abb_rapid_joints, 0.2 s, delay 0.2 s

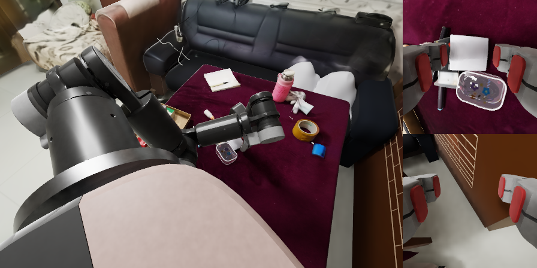R joints -108 91 -112 111 -28 -49 -154, 538 -417 40, 75 -1 -66, -1 -100 1, 106. L joints -109 -107 118 -86 28 107 -25, 467 430 49, 22 31 -93, 4 -95 -30, 86. Torso joints 118. Base. Head 58 52. Camera 42 66 776, 33 52 -79, 85 -53 0
T_ROB_R: MoveAbsJ [-108.4,91.0,-111.6,110.8,-28.1,-49.1,-154.3], vmax, fine, tool0;
T_ROB_R: g_MoveTo 106.0;
T_ROB_L: MoveAbsJ [-109.0,-106.8,117.8,-86.1,28.4,106.7,-24.9], vmax, fine, tool0;
T_ROB_L: g_MoveTo 86.0;
Set_torso [118.1];
Set_base [0.0,0.0,0.0];
Set_head [58.0,51.9];

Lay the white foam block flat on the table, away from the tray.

T_ROB_L: MoveAbsJ [-108.9,-106.3,117.8,-85.8,28.0,106.2,-25.0], vmax, fine, tool0;
T_ROB_L: g_MoveTo 85.8;
Set_head [57.9,51.9];
